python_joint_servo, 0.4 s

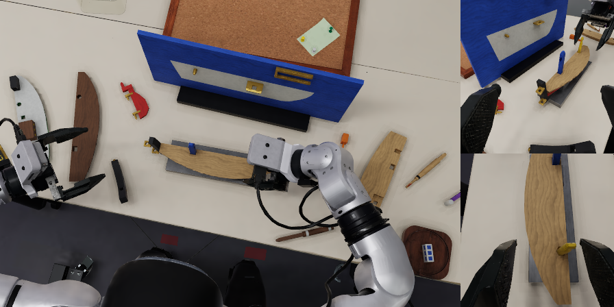R joints -61 -53 54 6 34 22 59, 297 -50 81, 0 71 -70, 100 1 0, 54. L joints -31 104 -82 -3 -93 -53 -51, 244 216 160, 59 -78 -21, -80 -60 0, 81. Camera 82 -54 940, 26 5 -96, 20 -98 0
right.servo_j([-1.069, -0.927, 0.935, 0.107, 0.602, 0.380, 1.033])
right.gripper.move(0.054)
left.servo_j([-0.533, 1.814, -1.423, -0.057, -1.626, -0.925, -0.897])
left.gripper.move(0.081)

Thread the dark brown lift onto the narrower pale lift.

right.servo_j([-0.966, -1.035, 0.865, 0.034, 0.669, 0.328, 0.991])
right.gripper.move(0.082)
left.servo_j([-0.524, 1.756, -1.434, -0.029, -1.618, -0.909, -0.818])
left.gripper.move(0.069)
